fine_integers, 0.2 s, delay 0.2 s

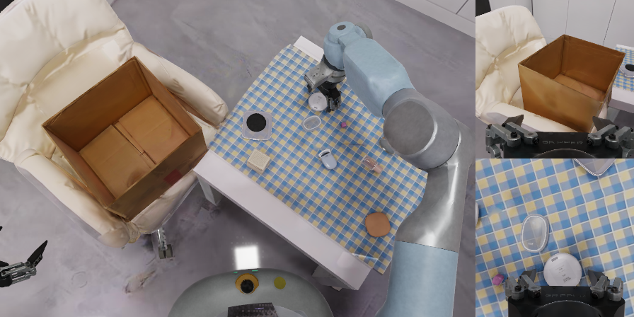R 635 -273 14, 0 0 -100, 87 50 0, 80. L 294 454 257, 75 -32 -59, -38 -93 2, 104. Camera 171 18 1075, 28 -3 -96, -10 -99 0
63481,-27289,1447,-15749,-27171,36,8001,29385,45350,25680,25901,-4884,13162,10360

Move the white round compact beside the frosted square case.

63642,-27201,1296,-15709,-27205,18,3882,29385,45350,25680,25901,-4884,13162,10360
